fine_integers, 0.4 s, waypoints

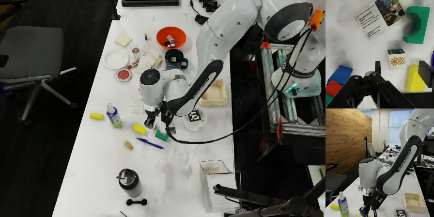R 605 238 74, -1 0 -100, 27 96 -1, 60. Camera 520 697 1056, 5 -47 -88, -99 -11 1
60542,23797,7441,-4286,-30995,74,5971

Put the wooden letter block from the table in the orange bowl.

61084,24036,2073,-2936,-31228,36,6015
